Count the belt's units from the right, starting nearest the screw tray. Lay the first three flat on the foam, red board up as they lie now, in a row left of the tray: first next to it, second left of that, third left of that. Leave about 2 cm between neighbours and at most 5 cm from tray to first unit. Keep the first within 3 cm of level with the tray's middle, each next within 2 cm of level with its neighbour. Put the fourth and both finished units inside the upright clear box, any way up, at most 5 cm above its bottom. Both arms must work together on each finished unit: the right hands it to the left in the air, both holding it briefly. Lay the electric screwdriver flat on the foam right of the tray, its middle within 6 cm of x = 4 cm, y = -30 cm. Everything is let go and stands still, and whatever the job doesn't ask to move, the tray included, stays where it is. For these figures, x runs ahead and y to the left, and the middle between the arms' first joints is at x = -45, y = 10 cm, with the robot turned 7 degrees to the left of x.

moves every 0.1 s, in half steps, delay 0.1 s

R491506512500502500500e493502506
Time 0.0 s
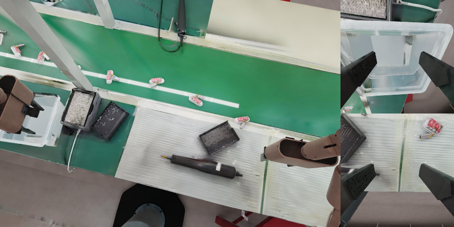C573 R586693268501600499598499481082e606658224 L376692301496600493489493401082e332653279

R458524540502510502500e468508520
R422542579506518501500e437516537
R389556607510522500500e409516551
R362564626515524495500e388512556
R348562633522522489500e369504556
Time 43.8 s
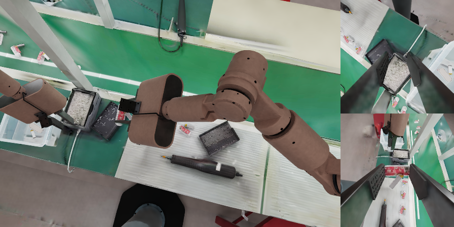C573 R464640293435573520519491598043e577607251 L413683296534592480409527468034e322618284

L647408487519530430500e497534497
L631394489524526433500e497532495
L609388494525520437500e497530495
L587388497524514443500e497528495
L566396501521508450500e499526494
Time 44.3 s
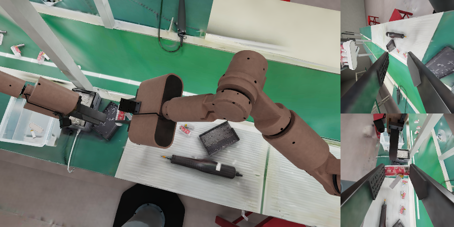C573 R464640293435573520519491598043e577607251 L448657293578560482439580502034e322626282

L548412503518506461500e499522496
L530434504512504473500e502514498
L516460500507502484500e500508498
L506486501503500493500e500504498
hold
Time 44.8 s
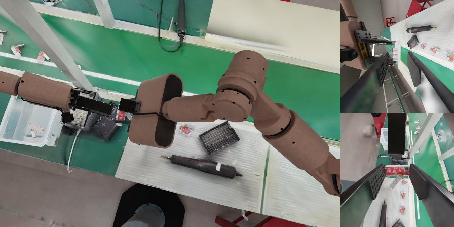C573 R464640293435573520519491598043e577607251 L458639294591539485464592515034e321630281

hold
hold
hold
L510504498500500500512
L522508497500500500512
L528508496
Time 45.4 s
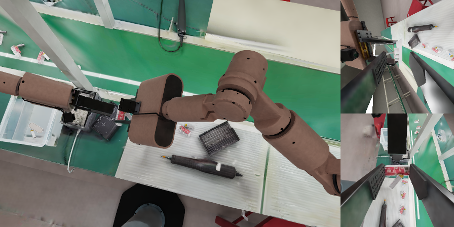C573 R464640293435573520519491598043e577607251 L459639294591538485465592516043e322630282

L527508494
L527510494
L523508495
L520508496
L520508498e520514508
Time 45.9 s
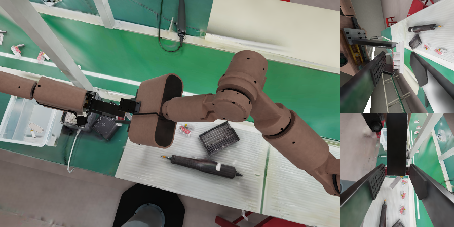C573 R464640293435573520519491598043e577607251 L466641292591538485464592515045e326631284

L512504497500500500462e513514505
L503502497500500500462
L500500500500500500486
L500500500500500500490
L500500500500500500490
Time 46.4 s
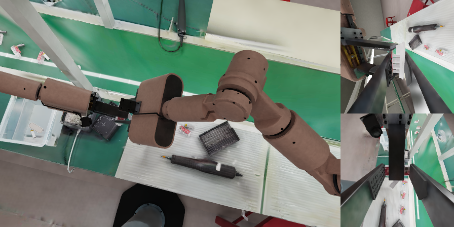C573 R464640293435573520519490598043e577607251 L468642292591538485464592515018e328632285

L500500502502500500490
hold
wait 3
R500500500500502500522
R500500500500500500522
R500500500502500500509
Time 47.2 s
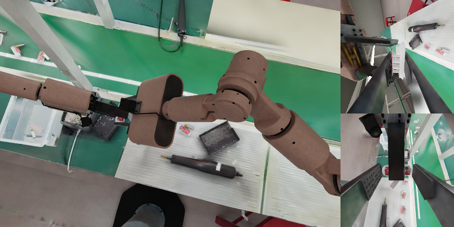C573 R465640293435573520520491598060e577607251 L468642292591538485464592516018e328632285

hold
hold
hold
R531464491 L476472501
R562428482 L449444503
